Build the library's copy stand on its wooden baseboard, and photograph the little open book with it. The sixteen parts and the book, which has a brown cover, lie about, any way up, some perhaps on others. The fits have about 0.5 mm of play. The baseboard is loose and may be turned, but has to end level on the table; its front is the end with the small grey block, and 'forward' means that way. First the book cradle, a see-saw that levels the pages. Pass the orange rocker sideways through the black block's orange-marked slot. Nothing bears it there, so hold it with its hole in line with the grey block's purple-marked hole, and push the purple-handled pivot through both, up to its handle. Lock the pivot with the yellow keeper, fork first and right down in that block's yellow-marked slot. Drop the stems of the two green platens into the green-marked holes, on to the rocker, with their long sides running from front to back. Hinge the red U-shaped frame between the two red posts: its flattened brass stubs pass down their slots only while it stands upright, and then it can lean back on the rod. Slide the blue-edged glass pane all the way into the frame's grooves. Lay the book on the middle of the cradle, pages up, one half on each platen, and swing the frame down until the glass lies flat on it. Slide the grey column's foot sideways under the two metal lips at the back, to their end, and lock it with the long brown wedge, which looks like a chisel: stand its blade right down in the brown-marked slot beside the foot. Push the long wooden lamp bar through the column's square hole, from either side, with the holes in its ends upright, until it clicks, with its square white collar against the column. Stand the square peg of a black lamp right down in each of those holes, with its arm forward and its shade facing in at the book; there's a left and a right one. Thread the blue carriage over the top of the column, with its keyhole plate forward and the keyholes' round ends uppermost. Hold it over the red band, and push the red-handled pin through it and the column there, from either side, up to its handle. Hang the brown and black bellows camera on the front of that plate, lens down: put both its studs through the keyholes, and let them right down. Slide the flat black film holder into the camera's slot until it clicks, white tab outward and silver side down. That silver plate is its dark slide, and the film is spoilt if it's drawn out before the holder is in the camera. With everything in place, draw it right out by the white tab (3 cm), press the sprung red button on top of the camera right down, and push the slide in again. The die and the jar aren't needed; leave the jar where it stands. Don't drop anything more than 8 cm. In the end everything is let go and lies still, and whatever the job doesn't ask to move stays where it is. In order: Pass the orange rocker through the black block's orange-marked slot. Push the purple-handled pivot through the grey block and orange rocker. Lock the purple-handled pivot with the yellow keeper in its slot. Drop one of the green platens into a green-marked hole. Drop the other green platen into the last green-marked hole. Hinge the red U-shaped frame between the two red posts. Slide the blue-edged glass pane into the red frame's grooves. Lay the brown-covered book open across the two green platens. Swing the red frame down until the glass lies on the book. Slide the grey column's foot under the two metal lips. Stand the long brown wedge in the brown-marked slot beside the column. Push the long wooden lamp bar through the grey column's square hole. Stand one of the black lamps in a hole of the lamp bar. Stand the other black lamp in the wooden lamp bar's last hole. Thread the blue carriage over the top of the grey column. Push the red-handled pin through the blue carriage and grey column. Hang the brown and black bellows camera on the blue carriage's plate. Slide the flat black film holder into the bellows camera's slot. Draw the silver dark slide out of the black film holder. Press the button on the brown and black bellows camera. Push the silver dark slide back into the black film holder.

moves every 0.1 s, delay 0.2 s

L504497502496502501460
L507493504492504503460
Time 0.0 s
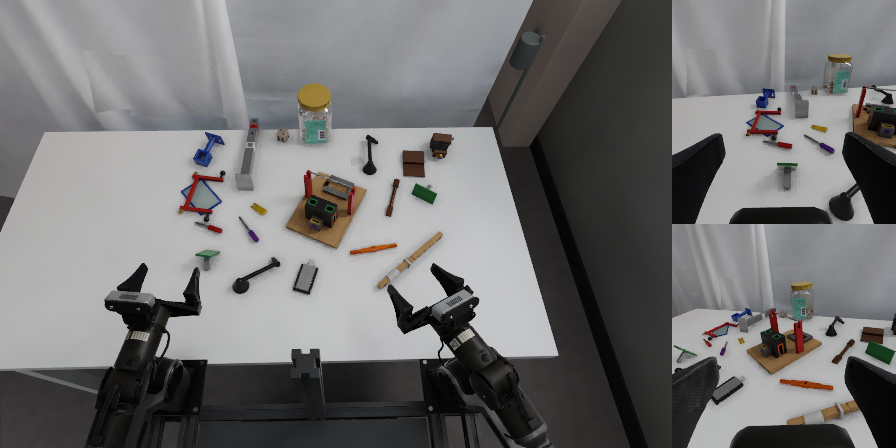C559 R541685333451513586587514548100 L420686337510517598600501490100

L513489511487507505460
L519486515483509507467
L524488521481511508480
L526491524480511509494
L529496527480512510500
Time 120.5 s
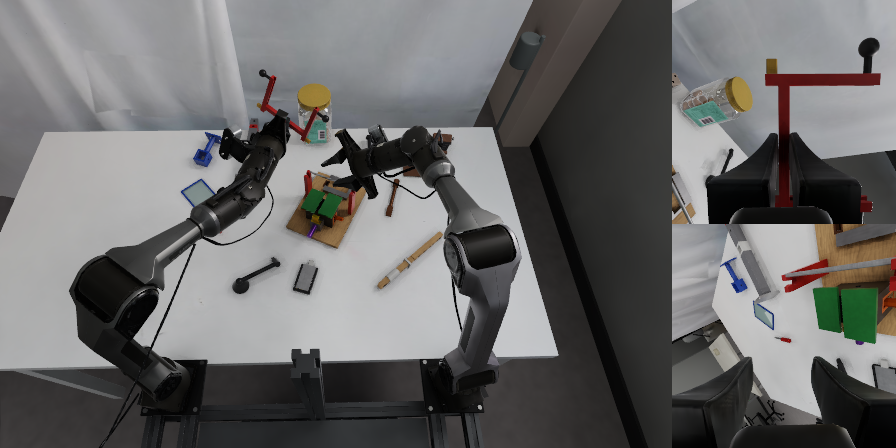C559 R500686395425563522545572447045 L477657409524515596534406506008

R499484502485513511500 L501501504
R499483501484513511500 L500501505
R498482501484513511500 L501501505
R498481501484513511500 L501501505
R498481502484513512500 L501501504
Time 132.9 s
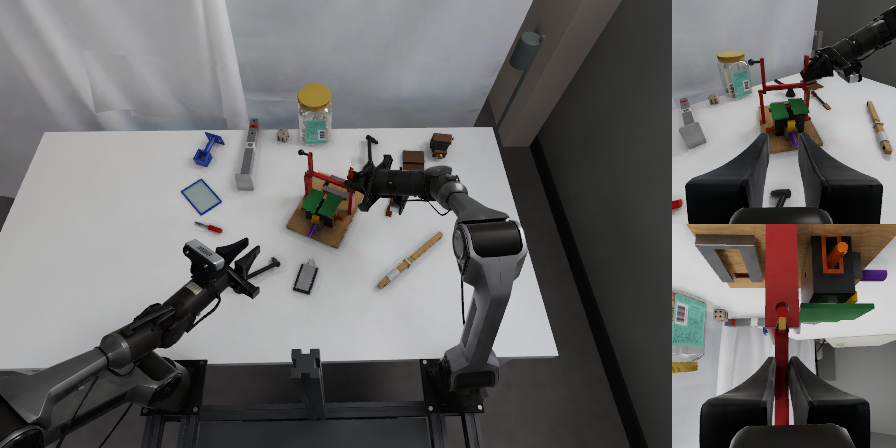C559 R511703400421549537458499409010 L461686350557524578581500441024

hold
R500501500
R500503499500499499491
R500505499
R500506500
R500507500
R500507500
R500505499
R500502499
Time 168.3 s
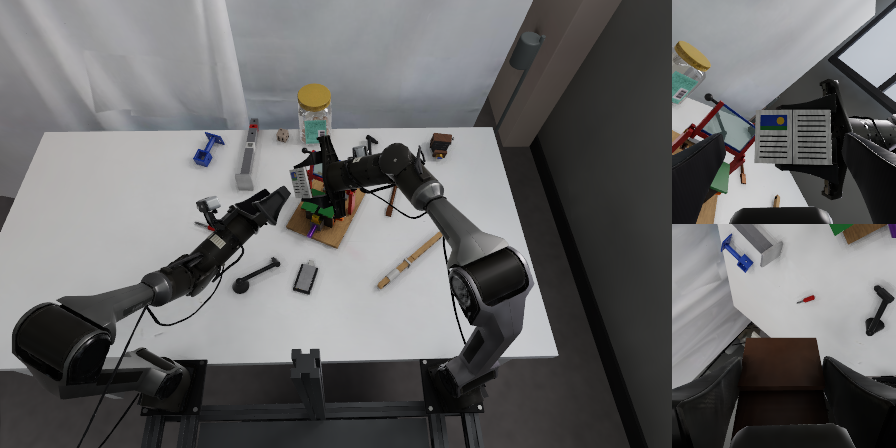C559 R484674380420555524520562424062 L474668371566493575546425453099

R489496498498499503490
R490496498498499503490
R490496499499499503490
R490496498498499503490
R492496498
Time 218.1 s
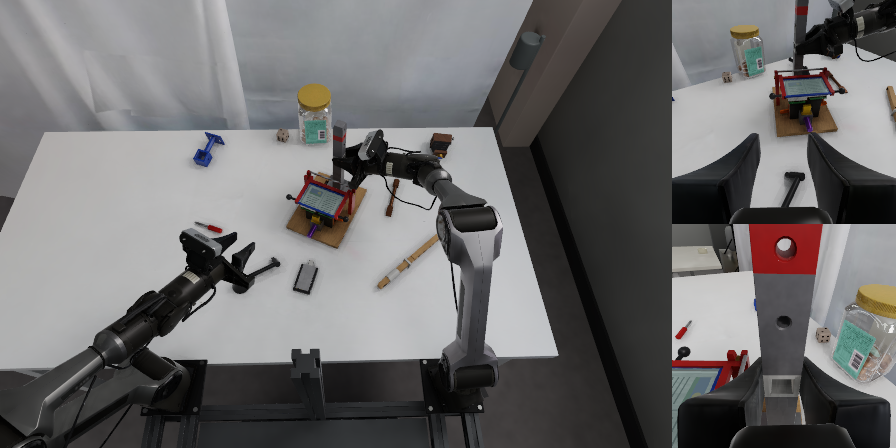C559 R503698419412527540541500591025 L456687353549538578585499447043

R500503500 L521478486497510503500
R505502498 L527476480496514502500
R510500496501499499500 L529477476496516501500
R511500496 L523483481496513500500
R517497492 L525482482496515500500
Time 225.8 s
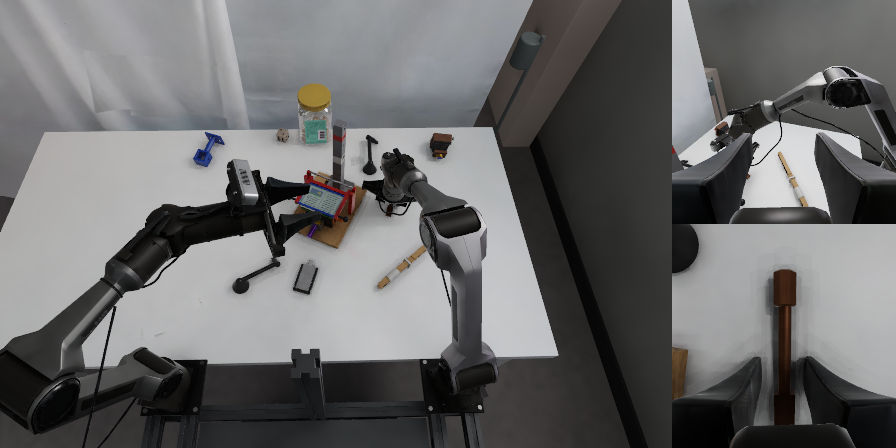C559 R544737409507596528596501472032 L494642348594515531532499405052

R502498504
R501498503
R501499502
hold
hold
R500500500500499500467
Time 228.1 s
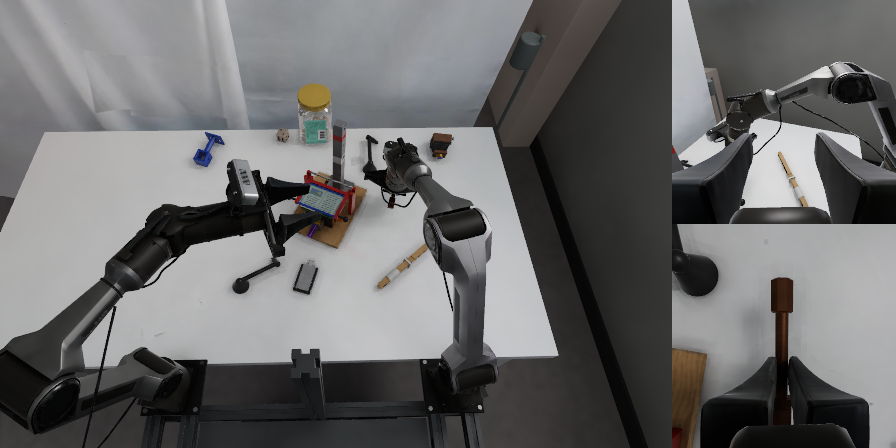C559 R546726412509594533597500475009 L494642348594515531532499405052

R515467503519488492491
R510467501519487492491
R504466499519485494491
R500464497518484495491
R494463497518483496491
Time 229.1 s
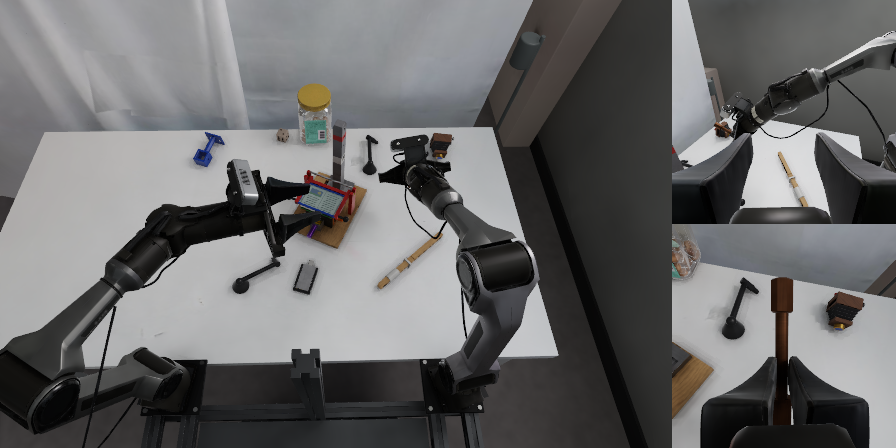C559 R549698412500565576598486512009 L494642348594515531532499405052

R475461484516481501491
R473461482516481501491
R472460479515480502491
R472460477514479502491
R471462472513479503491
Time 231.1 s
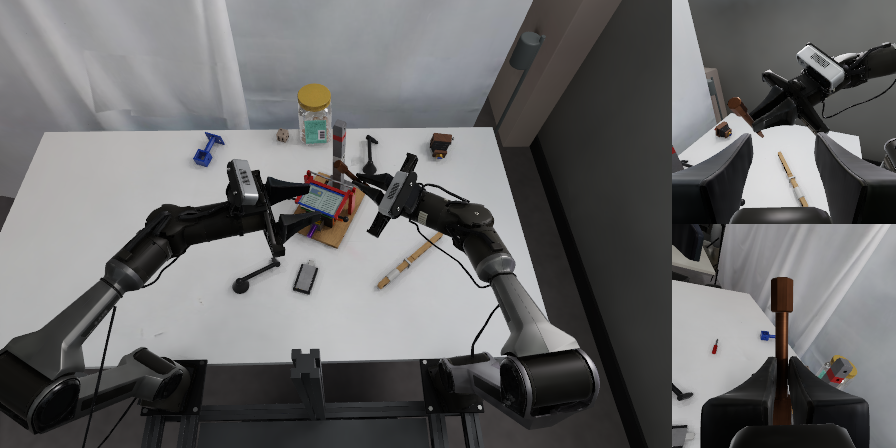C559 R511654367419519555545462581009 L494642348594515531532499405052

R494500472500491499491
R491500479499495500491
R488498484499497501491
R489498487
R490497492
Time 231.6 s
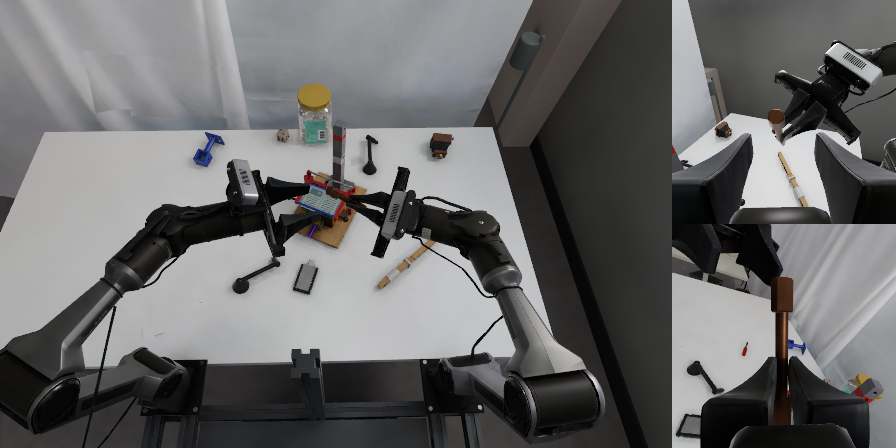C559 R507653354411521541530459586009 L494642348594515531532499405052

R491497496
R492497498
R495496499
R495496499
R495495498
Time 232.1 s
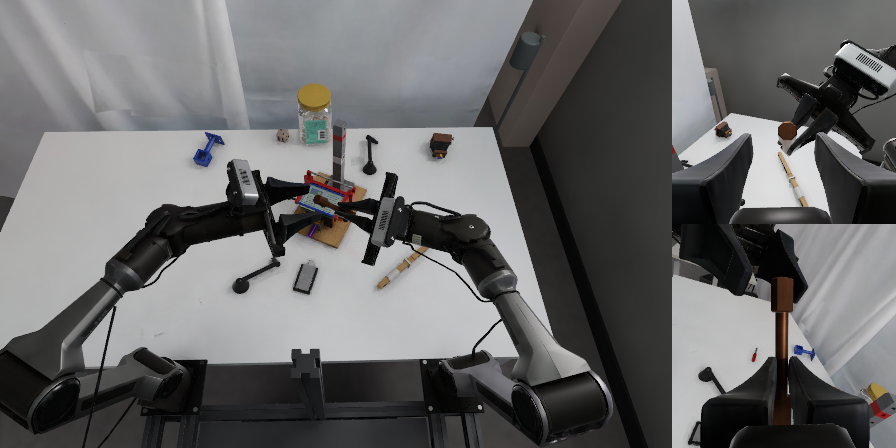C559 R502653351410522538527460587009 L494642348594515531532499405052

R494494498
R494494498500502502491
R496494500500502502491
R499494501500502502491
R500494501500503502491
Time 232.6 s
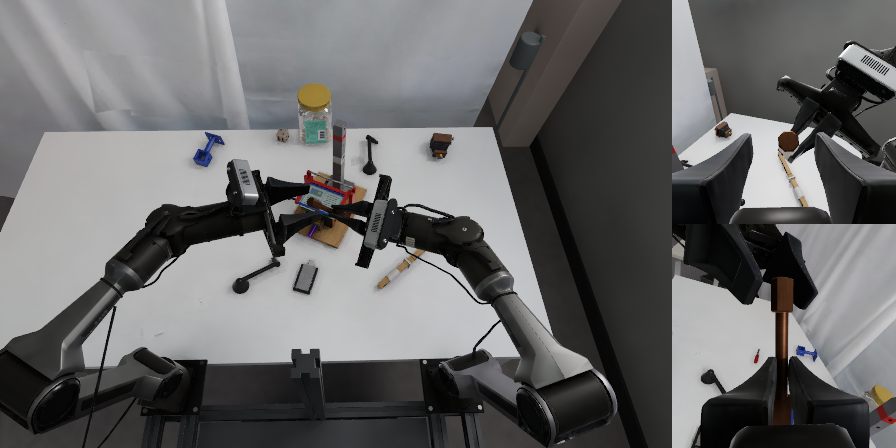C559 R500653350410522538527460587009 L494642348594515531532499405052

R500494501500503502491
R500494502500502502491
R501494501501502502491
R501494501
R501495501
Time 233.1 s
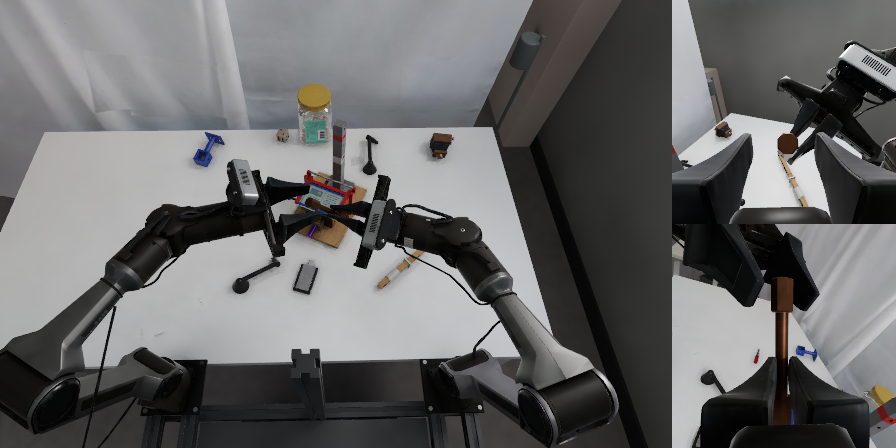C559 R499653350411522539528460587009 L494642348594515531532499405052

R500497501
hold
hold
hold
hold
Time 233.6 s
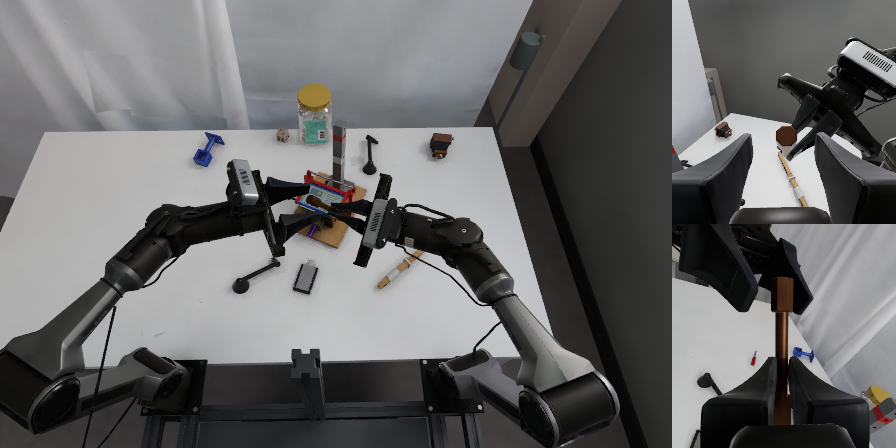C559 R500652350411521540530460587009 L494642348594515531532499405052

L501500498
L502500496
L501500497
L501500498
hold
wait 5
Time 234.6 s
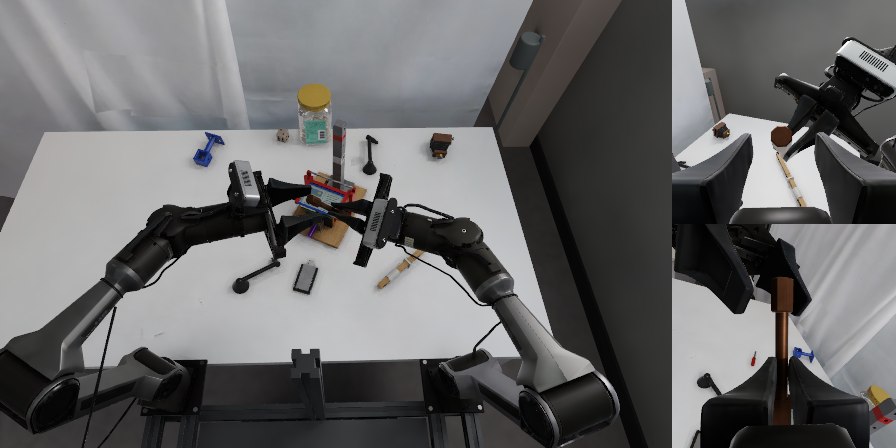C559 R500652350411521540530460587009 L495642348594515530531499405052

hold
hold
hold
hold
hold
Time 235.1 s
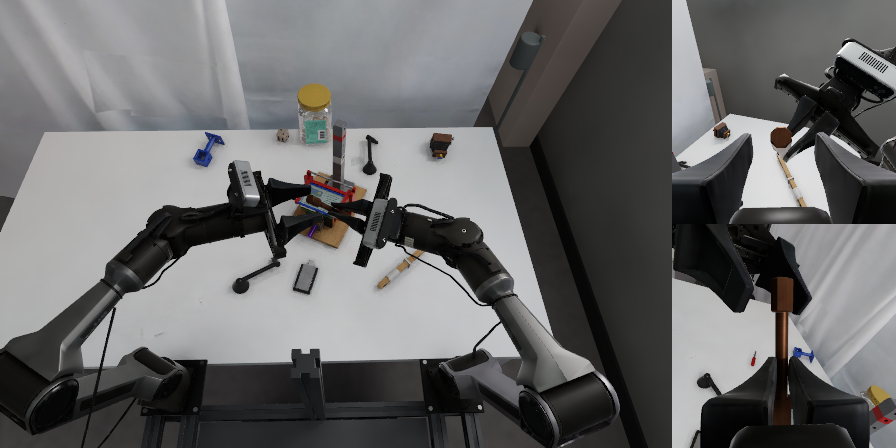C559 R500652350411521540530460587009 L495642348594515531531499405052

L500501499500499501460
L500501500500499501460
L499501500500500501464
L500501499500501501483
L500501499500501501486
L500501499500501501486
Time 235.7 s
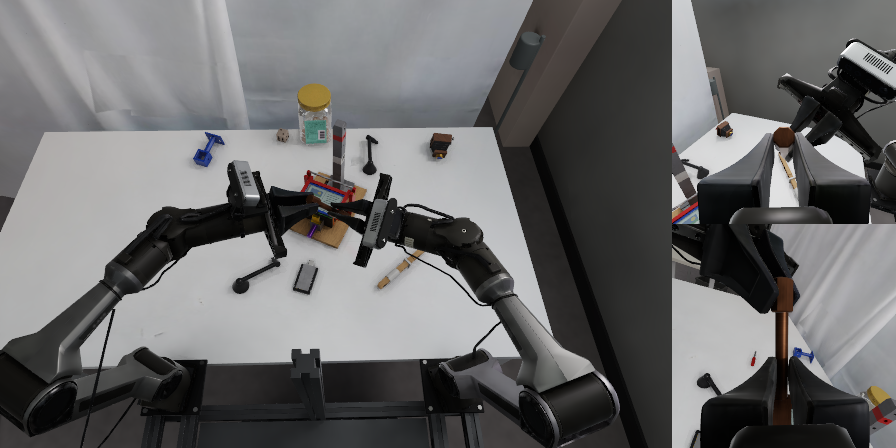C559 R500652350411521540529460587009 L495642348593515533533499406015

L500501499500501501486
hold
hold
hold
hold
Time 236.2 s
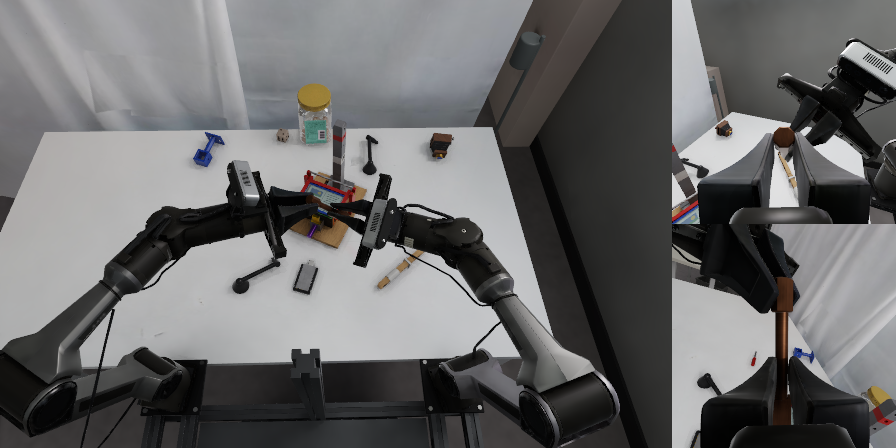C559 R499652350411521540529460587009 L495642348593516532533499406015

R500500500499500500517
R500500500499500500517
R500500500500500500512
L500499502
R500502499 L500499502
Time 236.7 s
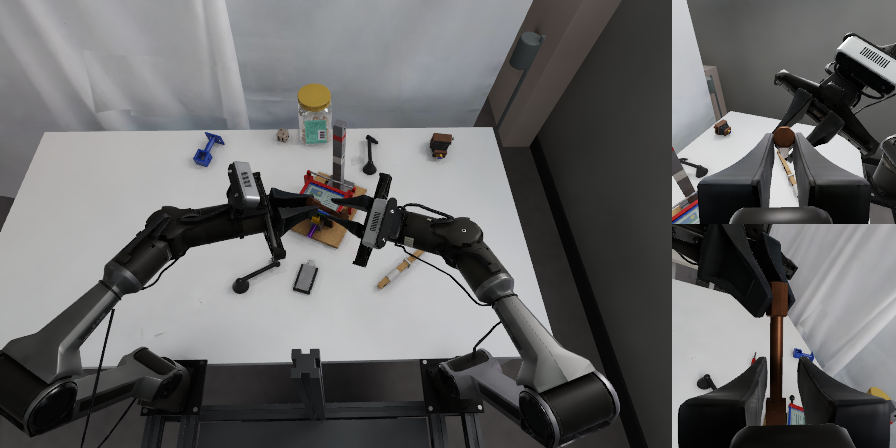C559 R499651350411520540529460587024 L495642347594517531532500405015

R500502499 L500499502
R500502499 L500499502
L500499502
L500499502
L500499502
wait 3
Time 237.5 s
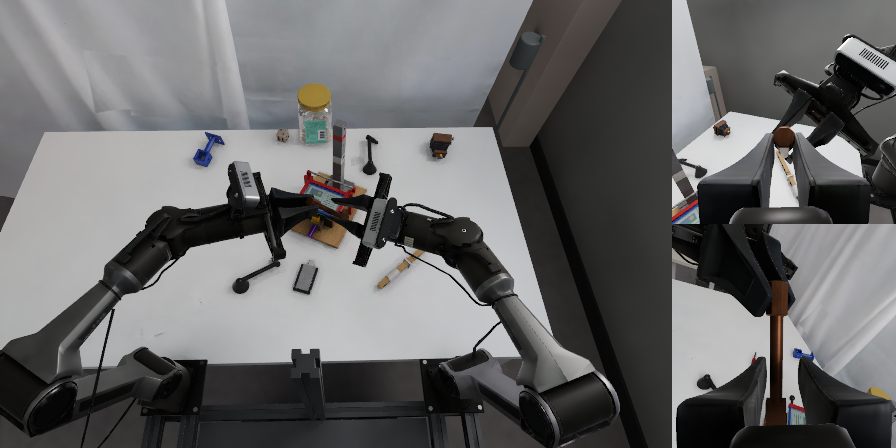C559 R499651350411520540529460587025 L495642347594516531532499405015

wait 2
R507499498
R513498495
R523497491
R528497487499499499500
R529502500498505499500 L495499509502496501490
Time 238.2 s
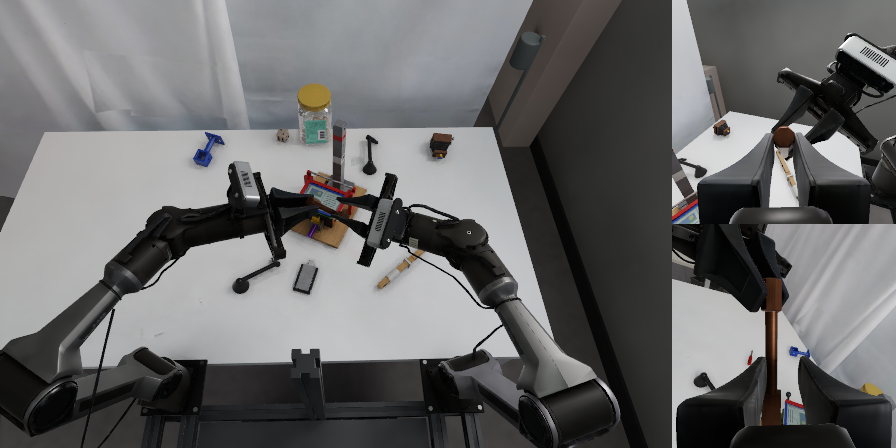C559 R503651350412520542532459585025 L495642347594516531532499405015

R528508515496511500500 L489497518503493502490
R522510521496512500500 L488497521503492502490
R522510524497514500500 L482495528504490503490
R524509527497516500500 L478494533506488505490
R525509529497517501500 L474493536506486505490
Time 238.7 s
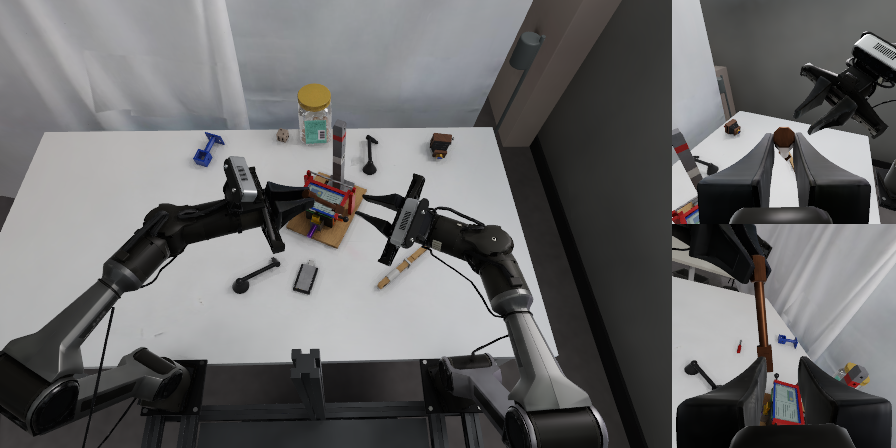C559 R514651353416521551540460582025 L492642352591517537537501407015

R525506530497517503500 L474493538506486505490
R524503531497516504500 L475493539505487506490
R524502532497516504500 L475493540504488506490
R525502533496516505500 L479495541502490506490
R525500533497516505500 L483497543501491506490
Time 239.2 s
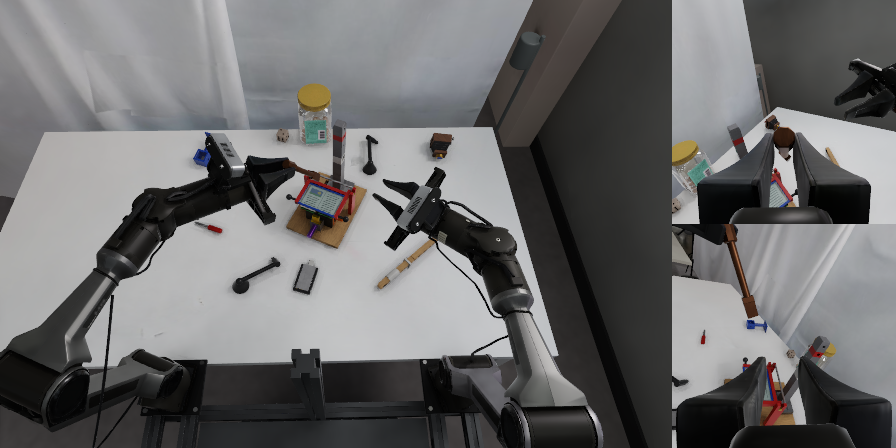C559 R523653364429520568559463572025 L483639367582519553552511415015

R525498532497516506500 L486499543500492505490
R525497531498516506500 L489504543498494505490
R526498530497516506500 L492507543497495505490
R526498529497515506500 L494509542496497505490
R526499528497515506500 L497513540494499505490
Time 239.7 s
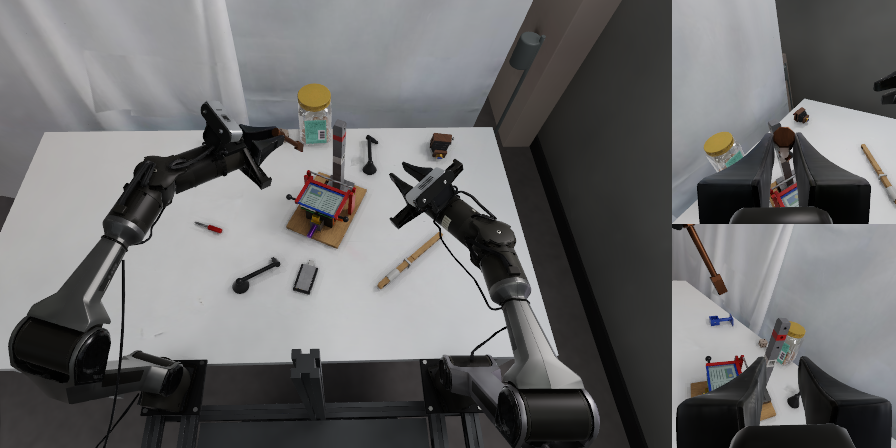C559 R533654376445519581576471559025 L477639385575524562560514421015

R526501527496515506500 L499517538493500505490
R526502526496515506500 L501519535493500504490
R526504525496515506500 L502523533493501505490
R526505523495515506500 L502524532493501505490
R525505522495514506500 L502525531493502505490
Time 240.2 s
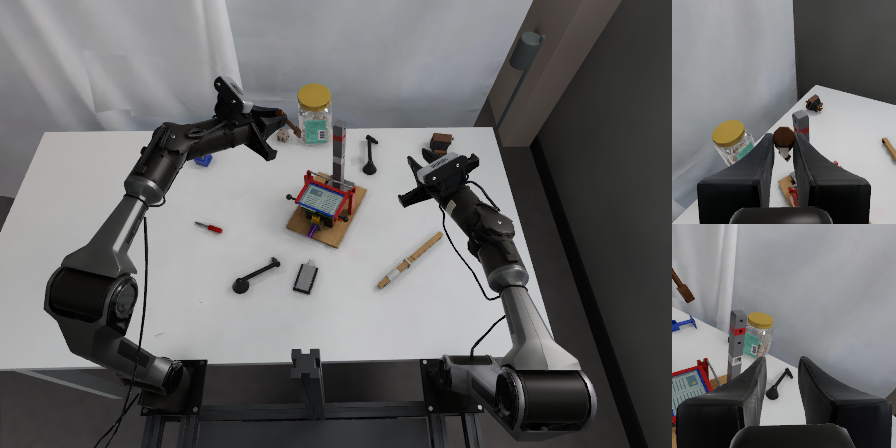C559 R544655386462520590589480542025 L478646402572534561561511422015

R524507520495514506500 L505527528493503505490
R523509519495514507500 L507529526493503506490
R522510518494514506500 L508530524493504506490
R521512516494513505500 L510532520493505507490
R520512515493513506500 L513534516493506508490
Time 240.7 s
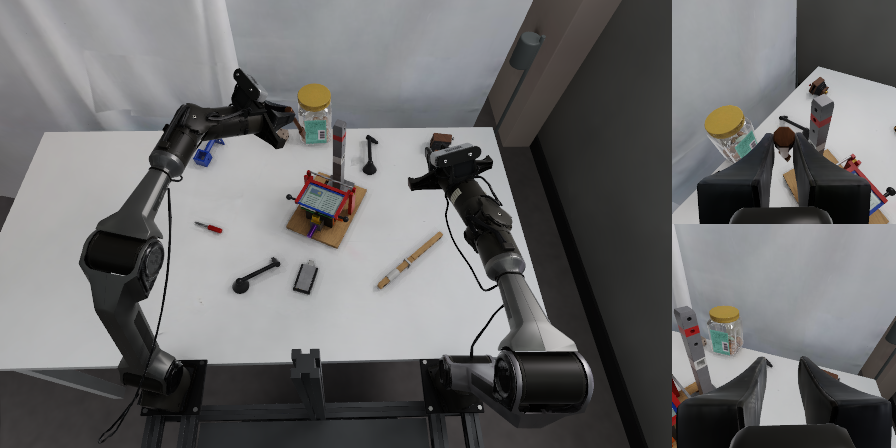C559 R555659393480525595597491523025 L480659416571544555559506419015

R519513514493512506500 L515534513493506508490
R518514513493512506500 L519534508494508509490
R518515511493512506500 L521534503495509509490
R517516510492512506500 L522534501495510509490
R516517509492512507500 L522534497495510509490
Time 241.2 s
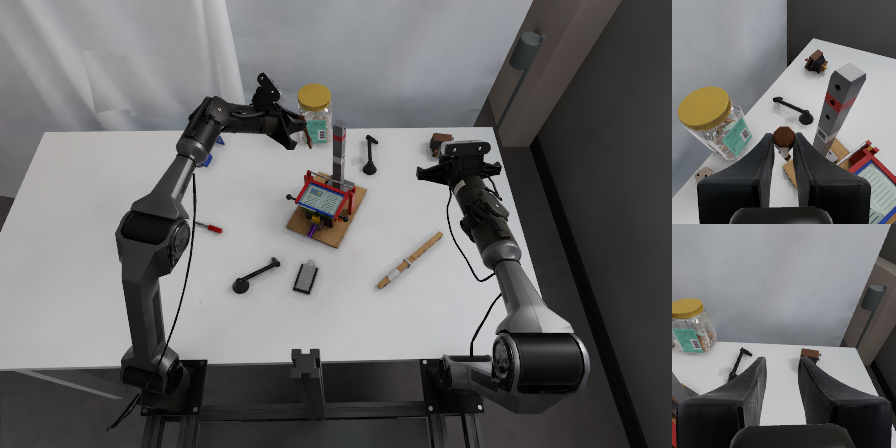C559 R565665397496534594600499505025 L486674424570556544551504414015

R514518508492512507500 L522535495495509510490
R513519507491511507500 L521535494495509510490
R515522505490512507500 L518536493496508510490
R516525504488513507500 L516537492496508510490
R513520503490510505500 L510527494497505507490
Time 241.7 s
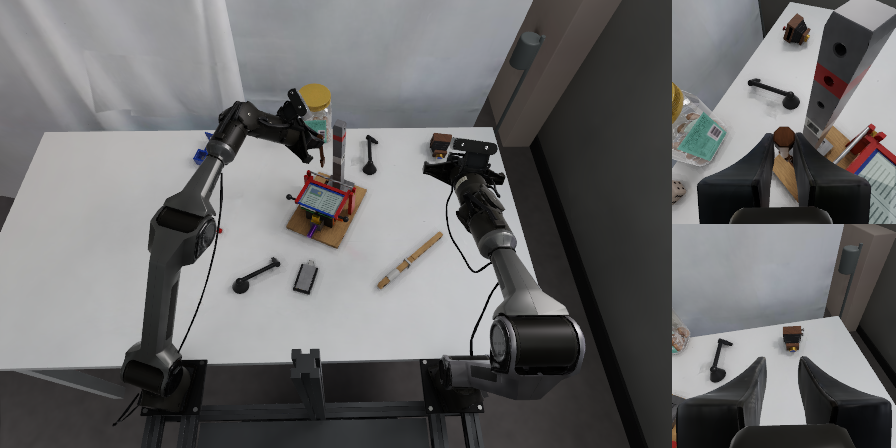C559 R572674399509546588599509486025 L496691423568567530539502408015

R510523501489510506500 L504517496499503504490
R508527499488511507500 L500510498
R507532496485513508500 L498504500
R505534494484514509500
R502534491483513509500 L499494501
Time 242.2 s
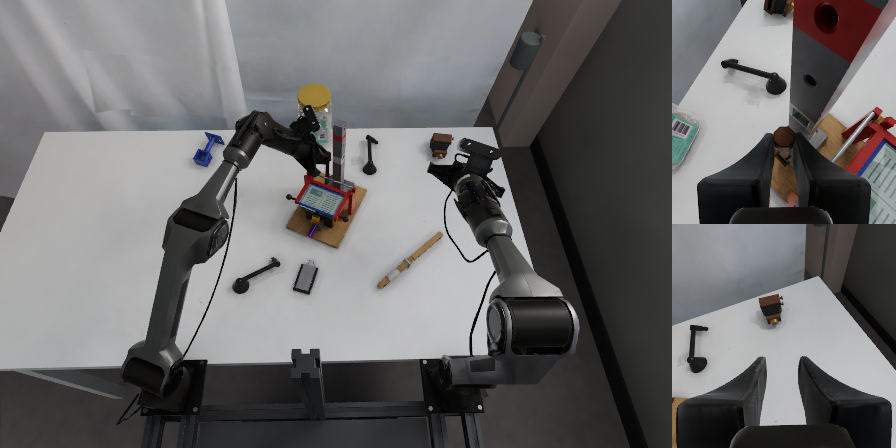C559 R577685397518562576593514467025 L500703421564573523533500406015

R499534489483513510500 L499493501
R496534487482512510500 L499493500
R493533485482511510500 L500492500
R490531483481510510500 L500493501
R487530482481509510500 L500495500
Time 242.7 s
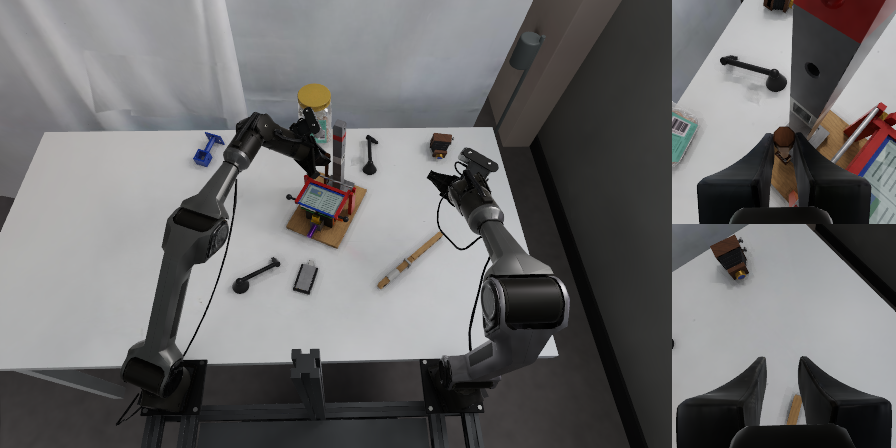C559 R578700390521582554582515445025 L500703421564573523533501406016

R484528480481509510500 L500497500
R481527479481508510500 L500498500
R479524478480507510500
R479520480481507510500
R484514486487505507500
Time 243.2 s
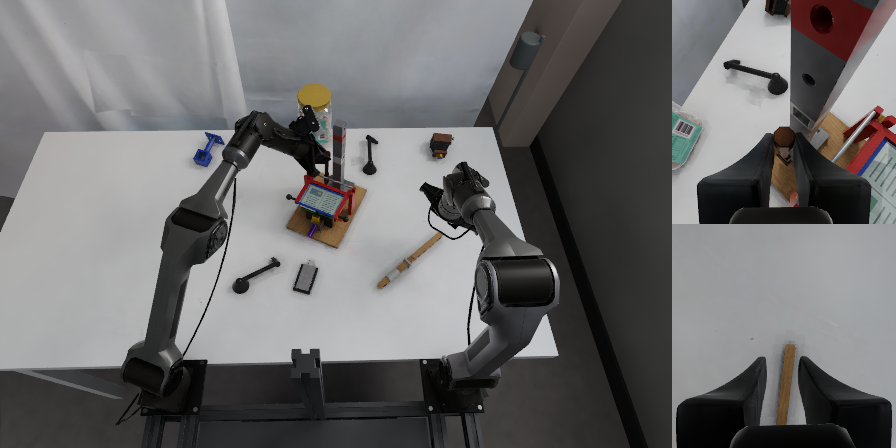C559 R572713380513596526571509431025 L500702421564573524533502406016

R486512490490503506500
R488511492491502505500
R489510493491502505500
R490509493492502504500
R492508496494501503500
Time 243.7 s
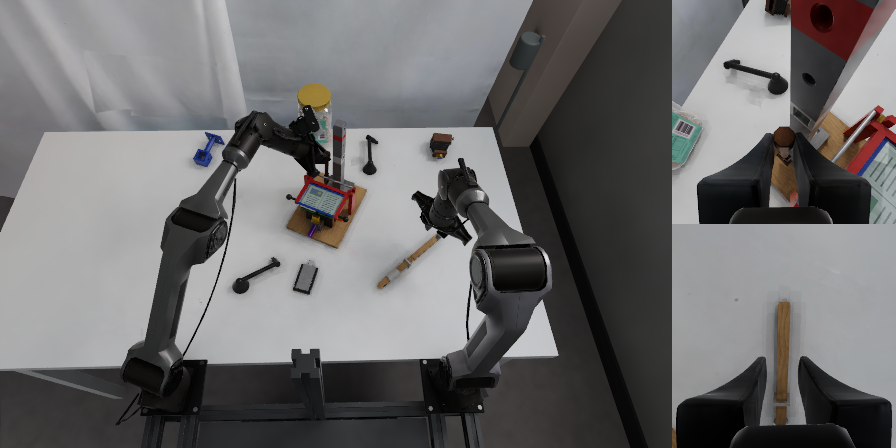C559 R566718373504600508566503425025 L500702421564573524533502406016

R495508499497500502500
R497509501
R498510502
R499512501
R500512501
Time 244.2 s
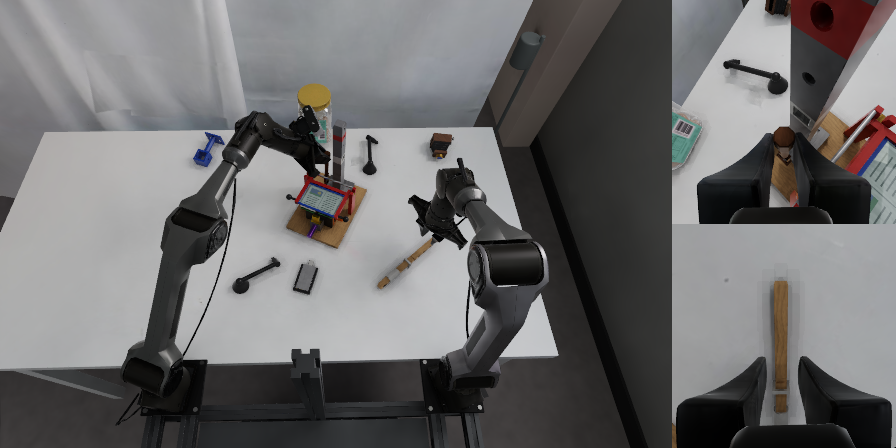C559 R563721371500600501564501423025 L500702421564573524533502406016

R500509502
R500507503
R500506503
R500505503
R500505503
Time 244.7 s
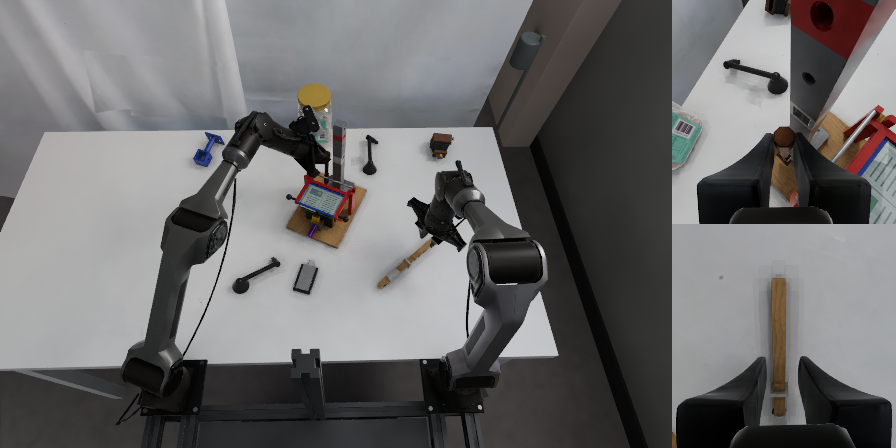C559 R563722370500600500564500423025 L500702421564573524533502406016

R500504502
R500503501
hold
hold
hold
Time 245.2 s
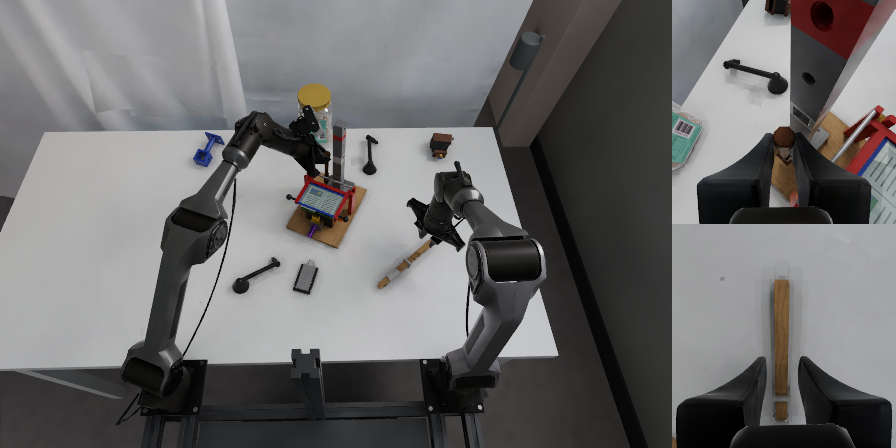C559 R563724371500600501565501424025 L500702421564573524533502406016

hold
L501504500
L501508500
L501507500
L501504501
L501502501
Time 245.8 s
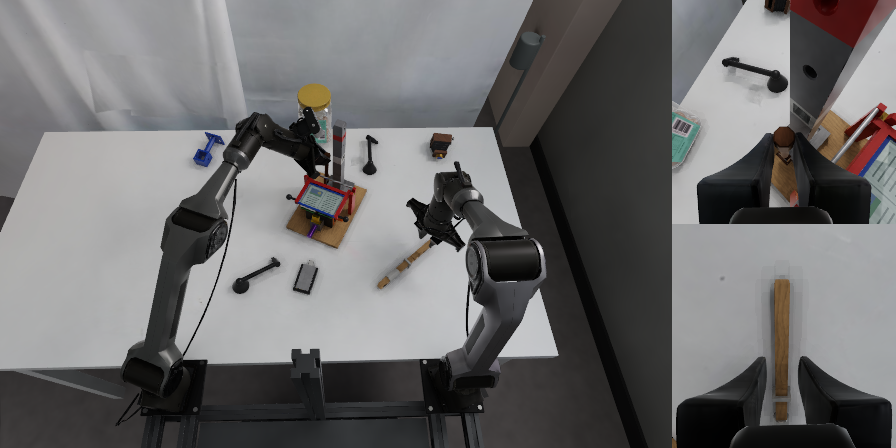C559 R563724371500600501565501424025 L500704421564573524533502406016

L501503500
L501505500
L500506500
L501505500
L501504501
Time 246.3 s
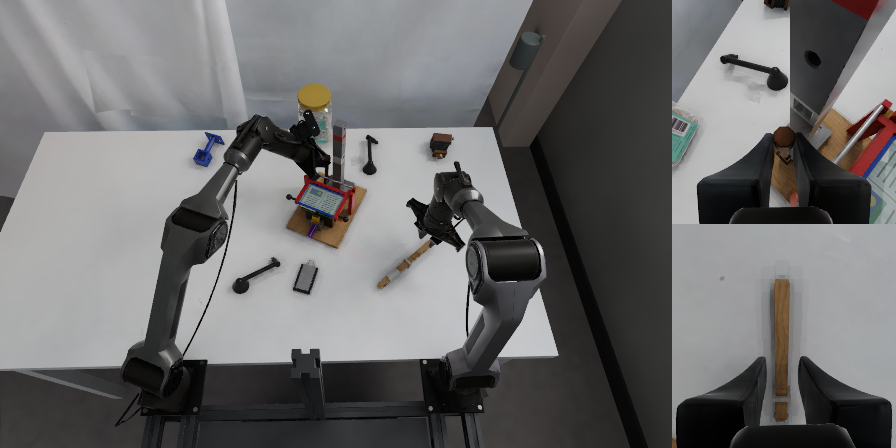C559 R563724371500600501565501424025 L500705421564573524533502406016

L500506501
L500505500
L500504500
L500502500
hold
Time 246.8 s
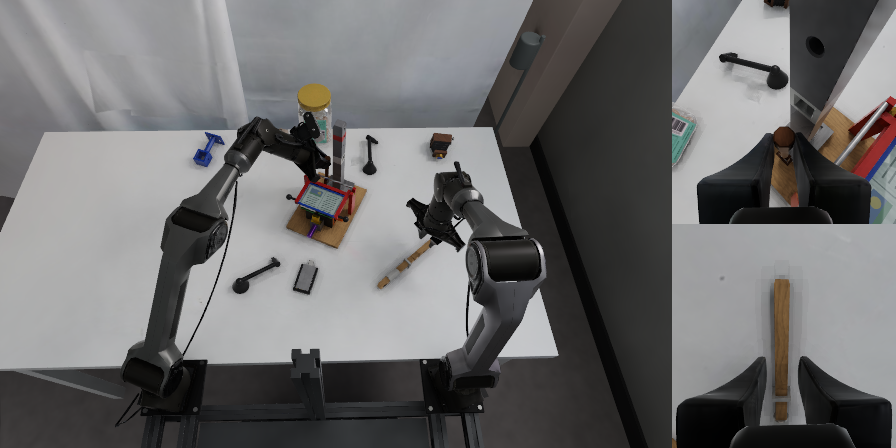C559 R563724371500600501565501424025 L500707421564573524533503406016

hold
L500504500
L499507500
L499508501
L499506501
L499503501
L499504501
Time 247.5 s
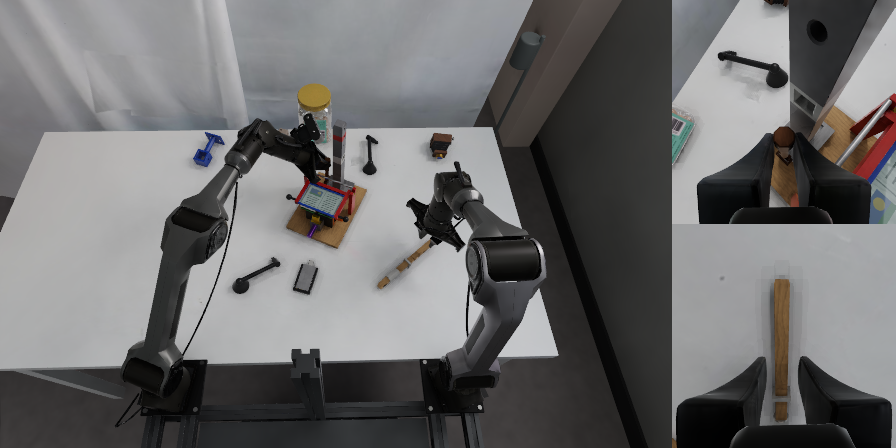C559 R563724371500600501565501424025 L500708421564573524533503406016

L499504501
L499503501
L499503501
L499503501
L499503500
L499503500
L499503500
L499502500
L499502500
L500502500
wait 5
R501508500499501500510 L500501500500500501514
R501517501499501501510 L500501500500500501509
R501524501500501501505 L500501500500500500506
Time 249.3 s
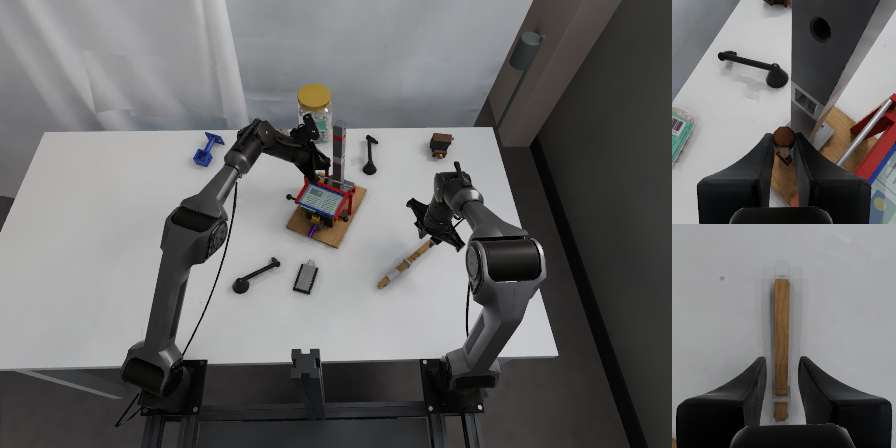C559 R563724371500600501565500424027 L500708421565572524533502406017

R501526501
R501523501 L497492498
R501521502 L494487497
R501513502 L490482495
R501506501 L489478495
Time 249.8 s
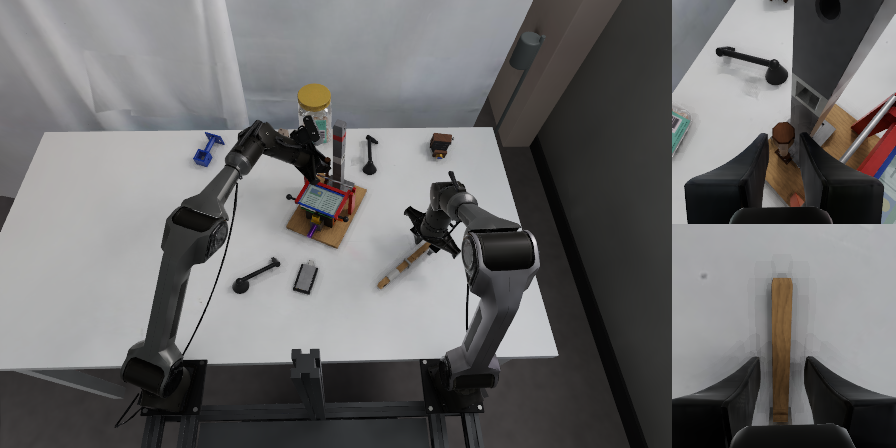C559 R563734370500600500565500424034 L499710421564573524533501406025

R501501501 L488479495
L491485496
L492487495
L493488494
L493487494
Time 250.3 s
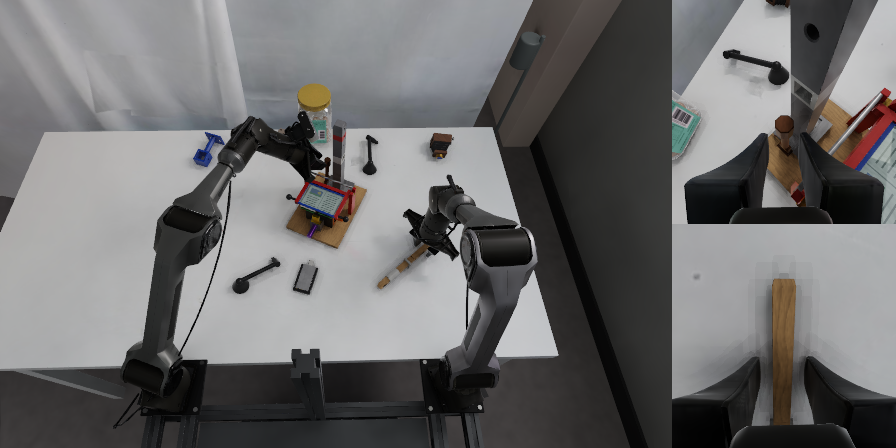C559 R563736371500600500565500424034 L496705420564573525534503406025

L493486494
L493486494
L494487494
L496489495
L497491496
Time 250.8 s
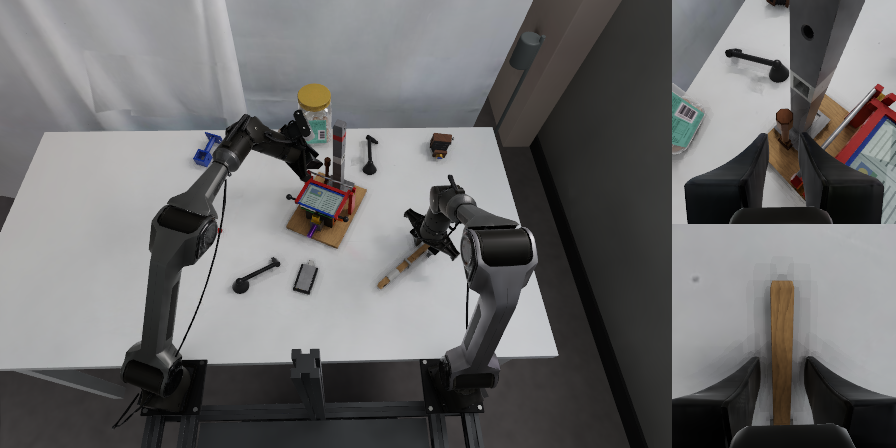C559 R563736371500600500564501423034 L494703419564573525534503406025

L498492496
L499492496
L499492496
L499492496
L499493497
L499495498
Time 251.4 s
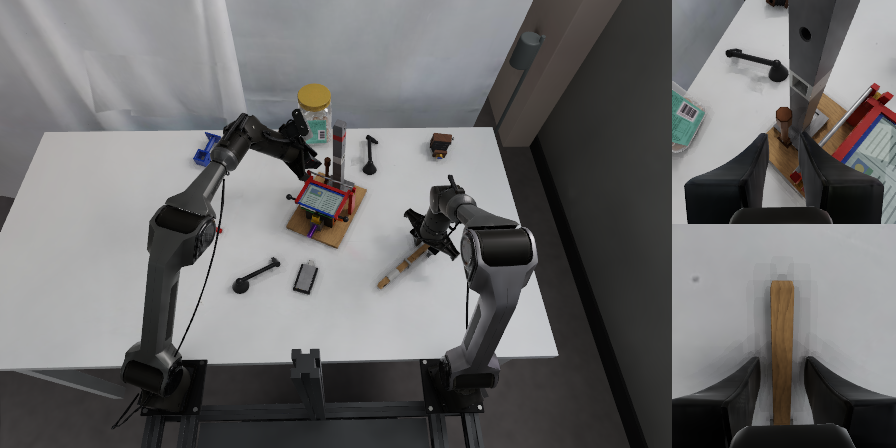C559 R563736371499600500564501423034 L493702419564573524533503406025

hold
hold
hold
R500500500500500500465
R500500500500500500465
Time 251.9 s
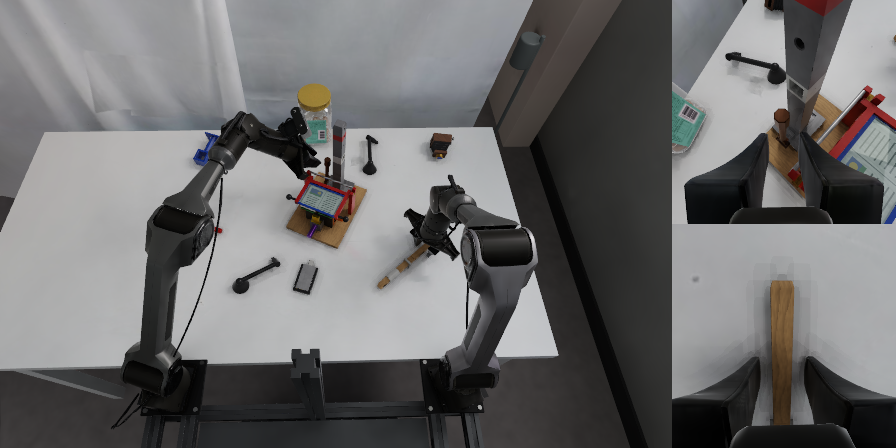C559 R563736371499600500564501423034 L493700418565572524533502405025

R500500500500500500480
R500500500500500500487
R500500500500500500487
R500500500500500500487
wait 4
R500493500 L498492493500500500532
R500486501 L496484485501499500532
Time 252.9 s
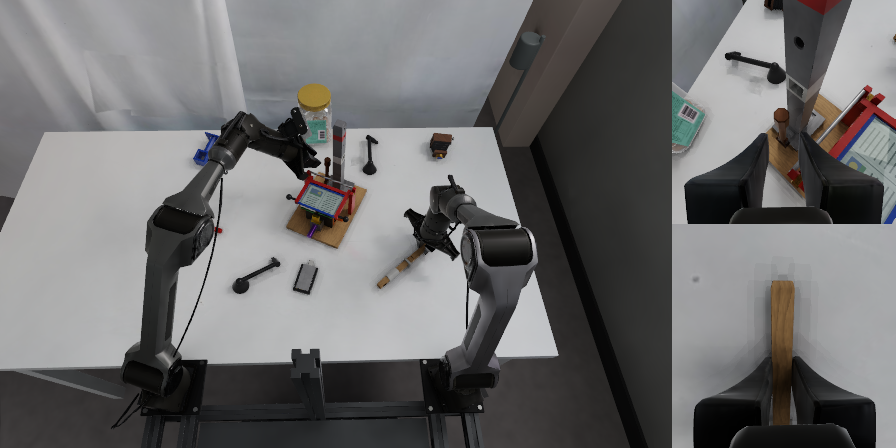C559 R563736371499600500564501423014 L493700418565572524533502405025

R500475501 L491474473502497500517
R500464502 L487466467503496501500
R493460505505498498490 L486468467503495501500
R485461508508496496490 L487472468503495501500
R482466508509495495490 L489481472503495501500
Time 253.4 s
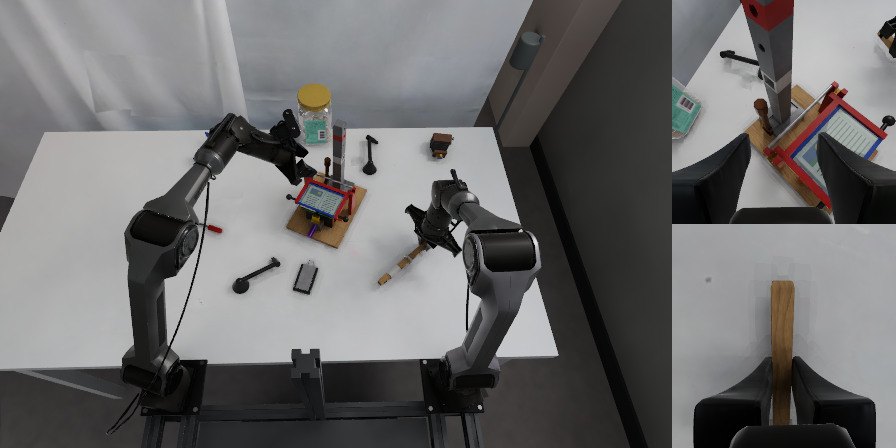C559 R563730371499600501564501423014 L489692408564573525534502406056

R477466510511495494490 L490486471502495502500
R474465511513495494490 L490487470502495502500
R473466511514495494490 L491487470502495503500
R472465510515495496490 L492487470502495503500
R471464509516495497490 L492487469502494503500
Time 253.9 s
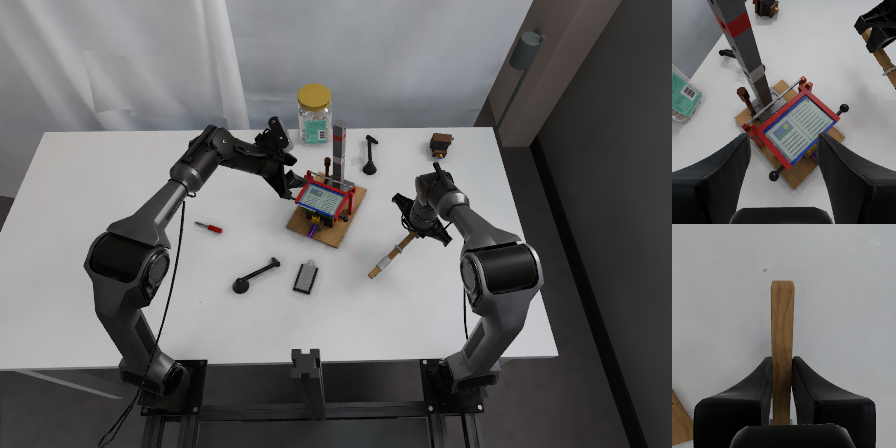C559 R554718374504599514570507429014 L484682393561573530539505408056

R470463509516495498490 L491488470502494503500
R469461509517494499490 L491488470502494503500
R468460507517494500490 L491488470502493503500
R467460506517495501490 L491488470503493503500
R467460504517495503490 L491488470503492502500
